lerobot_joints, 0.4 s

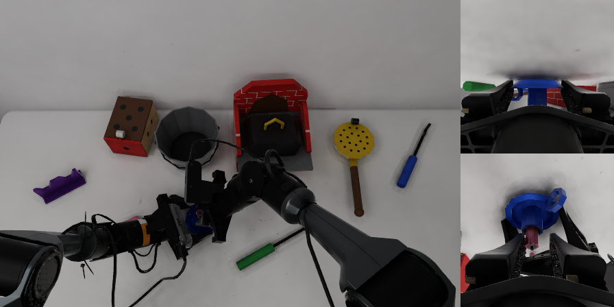R joints 35 126 -90 38 47 -80, 345 60 63, -4 52 -85, -100 -2 3, 29. L joints -9 127 -46 65 -54 -16, 348 69 17, 33 -79 -51, 92 39 -1, 72. Camera 143 -3 776, 44 0 -90, 0 -100 0
{"right_j1.pos": 34.9, "right_j2.pos": 126.1, "right_j3.pos": -90.3, "right_j4.pos": 37.6, "right_j5.pos": 46.6, "right_j6.pos": -80.0, "right_grip.pos": 29, "left_j1.pos": -8.9, "left_j2.pos": 127.0, "left_j3.pos": -45.8, "left_j4.pos": 65.2, "left_j5.pos": -53.6, "left_j6.pos": -15.6, "left_grip.pos": 72}

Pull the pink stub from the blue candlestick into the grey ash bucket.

{"right_j1.pos": 35.0, "right_j2.pos": 125.9, "right_j3.pos": -89.8, "right_j4.pos": 37.9, "right_j5.pos": 44.7, "right_j6.pos": -80.2, "right_grip.pos": 28, "left_j1.pos": -8.9, "left_j2.pos": 127.0, "left_j3.pos": -45.8, "left_j4.pos": 65.2, "left_j5.pos": -53.6, "left_j6.pos": -15.6, "left_grip.pos": 31}
